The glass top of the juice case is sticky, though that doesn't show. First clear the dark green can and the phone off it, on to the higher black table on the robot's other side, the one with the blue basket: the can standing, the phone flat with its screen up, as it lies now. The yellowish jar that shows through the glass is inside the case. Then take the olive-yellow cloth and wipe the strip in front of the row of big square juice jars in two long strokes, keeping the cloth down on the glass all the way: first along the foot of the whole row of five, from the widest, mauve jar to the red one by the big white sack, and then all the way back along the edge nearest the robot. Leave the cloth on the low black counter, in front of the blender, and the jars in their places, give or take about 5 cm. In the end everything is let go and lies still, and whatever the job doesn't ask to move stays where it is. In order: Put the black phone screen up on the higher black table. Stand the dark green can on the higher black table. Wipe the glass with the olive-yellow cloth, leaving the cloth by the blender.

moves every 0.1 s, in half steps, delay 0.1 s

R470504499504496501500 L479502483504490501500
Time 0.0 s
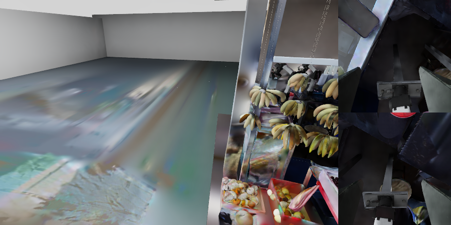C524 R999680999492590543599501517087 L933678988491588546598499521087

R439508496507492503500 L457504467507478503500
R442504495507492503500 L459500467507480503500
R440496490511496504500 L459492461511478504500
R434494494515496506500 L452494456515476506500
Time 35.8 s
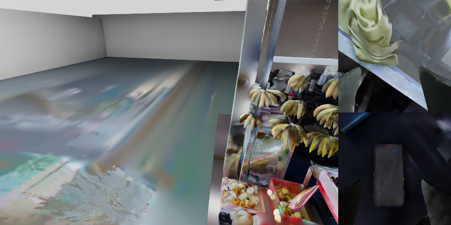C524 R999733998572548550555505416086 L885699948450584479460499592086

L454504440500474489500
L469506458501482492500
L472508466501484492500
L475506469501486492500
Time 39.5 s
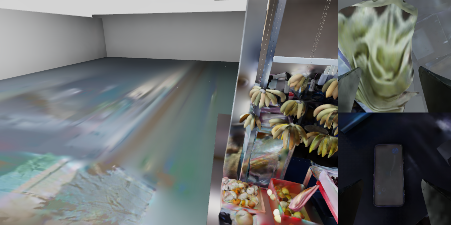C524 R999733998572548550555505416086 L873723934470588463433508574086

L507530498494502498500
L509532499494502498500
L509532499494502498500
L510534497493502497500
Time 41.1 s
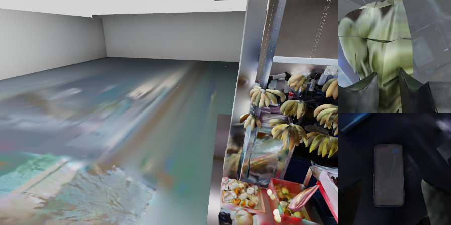C524 R999733998572548550555505416086 L871726933466585459432508573025

L522536510502504488476
L522536510502504488490
L522536510502504488490
L522536510502504488490
L522536510502504488490
L522536510502504488490
L522536510502504488490
L522536510502504488490
L521536512504504489490
L521536512504504489490
L522536510502504488490
L522536510502504488490
L522504510502504488490
L522470510502504488490
L515430510504508491490
L502406507506512496485
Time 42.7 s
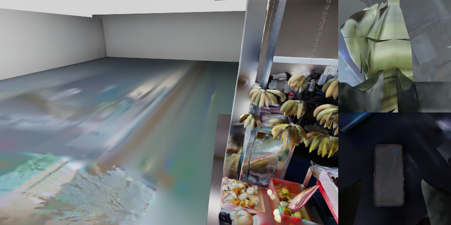C524 R999733998572548550555505416086 L874720932471587459433512574011

L485422494504528501490
L479450481499542502490
L489480468497552497490
L492482465496560499491
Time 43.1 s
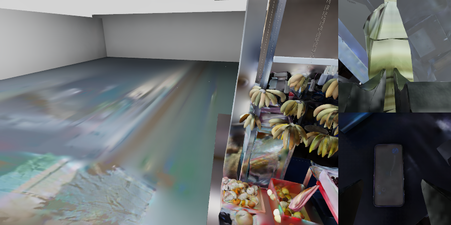C524 R999733998572548550555505416086 L871712931467587465441510580010

L498486465494564498491
L503494465493566495491
L501500468493566495491
L501502468493566495491
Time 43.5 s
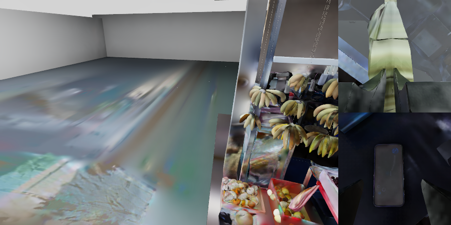C524 R999733998572548550555505416086 L868710923457587475467510594010

L501500470494568498491
L498498471496568499491
L497496475496568500491
L494496476496570500491
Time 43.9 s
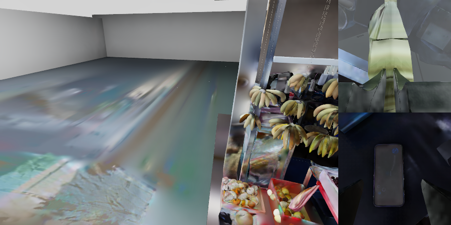C524 R999733998572548550555505416086 L867710917454588485490512599010

L493496478497570503491
L489496479497570503491
L484496481498570506491
L477496481498570506491
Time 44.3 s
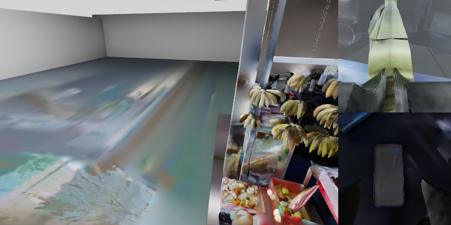C524 R999733998572548550555505416086 L866710909452588499521513597010

L475498482498568506491
L472498483500568506491
L470498484499568508491
L467498485499570508491
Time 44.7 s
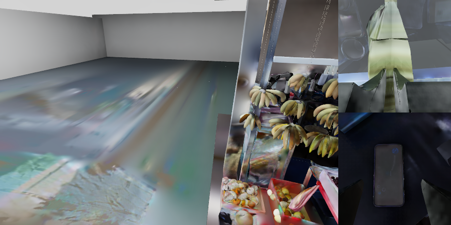C524 R999733998572548550555505416086 L864711903455588512547512587010

L464498487500570511491
L462500488500570511491
L460500487499568513491
L458500486501568513491
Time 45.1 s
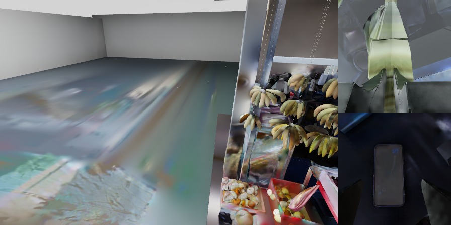C524 R999733998572548550555505416086 L860712898460589523568511572010

L458500486501566515491
L457500484501566515491
L457500484503566516491
L455500483503566516491
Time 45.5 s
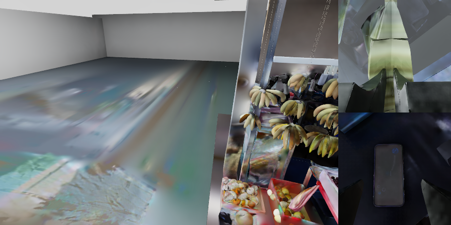C524 R999733998572548550555505416086 L855713893468589534586511550010

L460522481502558518491
L468538482502548518491
L482544487503538514491
L486532492505528510491
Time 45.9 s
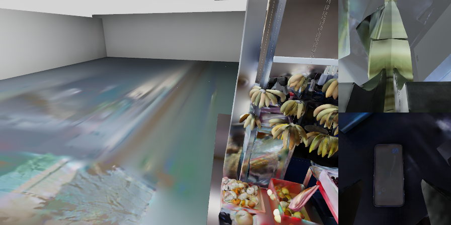C524 R999733998572548550555505416086 L851717888475588541595514528010

L490526498505520510491
L493526502505514508491
L498528506507510505491
L502530507506506502491
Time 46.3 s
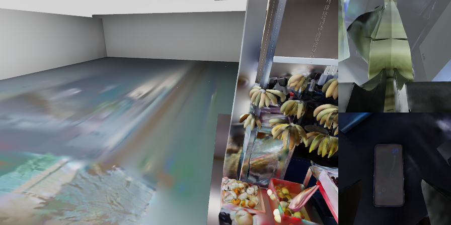C524 R999733998572548550555505416086 L850721885476587543597516520009

L502528507506504502491
L503528508506504500491
L506530507504504500491
L507536505505504498491
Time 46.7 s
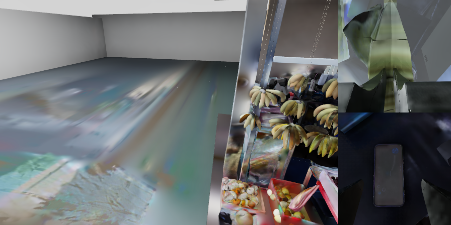C524 R999733998572548550555505416086 L850723885474586544596519520009

L509536505504504495491
L509534505504504495491
L509534505502504494491
L509534505502504494491
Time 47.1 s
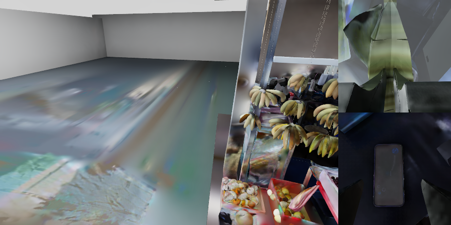C524 R999733998572548550555505416086 L850723885473586544596520520009

L509534505503504493491
L509534505503504493491
L509534505503504493491
L509534505503504493491
L508534535504508491491
L509534566504512491491
L511534568504512489491
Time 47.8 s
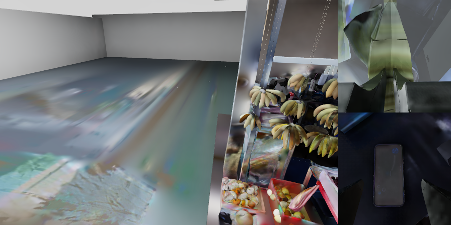C524 R999733998572548550555505416086 L850723885473586544596521519009

L513534590506516485491
L513534601506516483491
L518532605506516483491
L523532609505514482491
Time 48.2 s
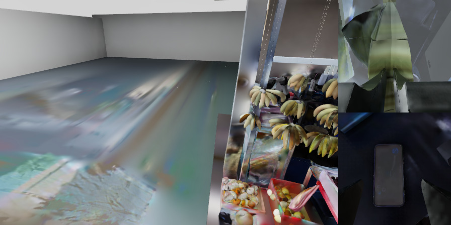C524 R999733998572548550555505416086 L849723896476586545597521511009

L527532609505514481491
L531532604505512481491
L532532602505512481491
L536532603505512481491
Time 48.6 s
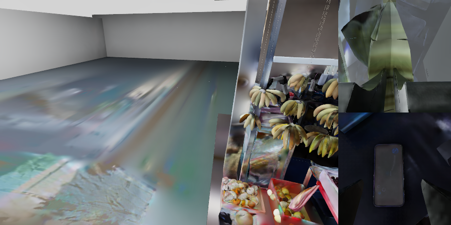C524 R999733998572548550555505416086 L850722911483586547598518503009

L538532602503512480491
L540530603503512482491
L542530604503510482491
L542530599503510482491
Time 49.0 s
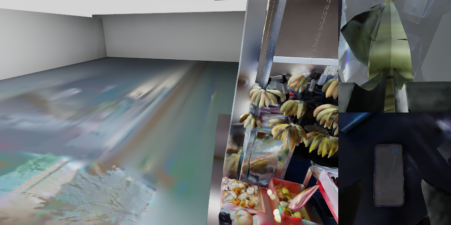C524 R999733998572548550555505416086 L852722927489587548599515495009

L544530598503510482491
L544530598503510482491
L547530597502508484491
L551528596502506484491
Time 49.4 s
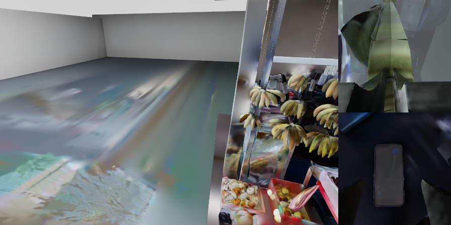C524 R999733998572548550555505416086 L855722939493587548599513490009

L556528594502504484491
L558528590502504484491
L562528590502502484491
L565528589502502484491
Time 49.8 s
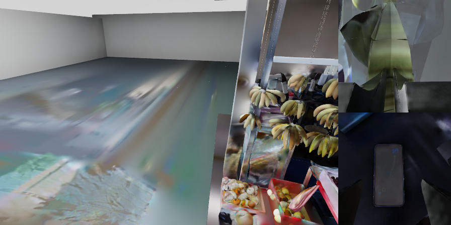C524 R999733998572548550555505416086 L859722953495587549598513486009

L565528587500500483491
L565528587500500483491
L566526585499498485491
L567526583499498485491
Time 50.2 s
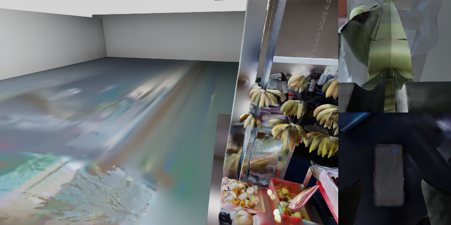C524 R999733998572548550555505416086 L864722966497587549598512485009

L566526585499500485491
L564528584499498485491
L561528581499498485491
L561528581497498484491
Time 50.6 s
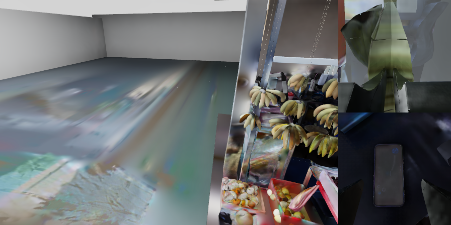C524 R999733998572548550555505416086 L871722982497587550598512484009

L559530582497498484491
L552530584497498486491
L546530588498498489491
L543530589498496489491
